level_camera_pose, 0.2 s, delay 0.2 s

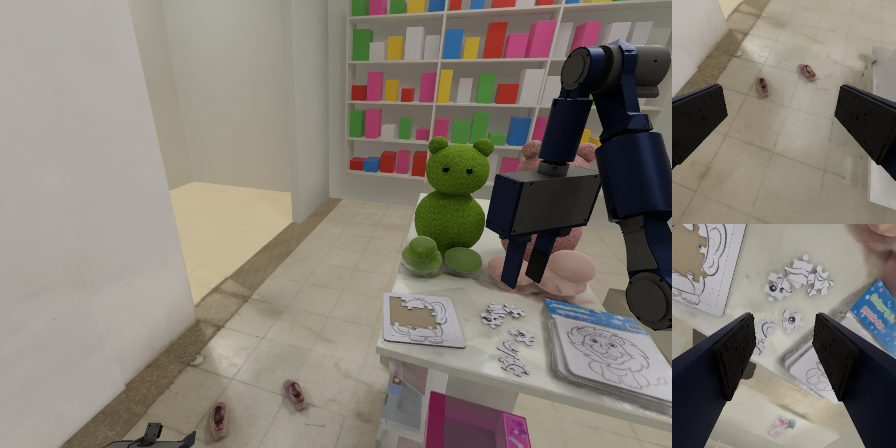R 306 289 445, 0 100 1, 95 0 30, 43. L -377 754 472, 1 66 75, 100 0 -1, 86. Base. Camera 404, 0 41 91, 100 0 0
R576572361500600501595500530043 L406688368501566575600500499086 B500500500

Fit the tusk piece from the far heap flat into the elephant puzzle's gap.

R579575364499600501588500547043
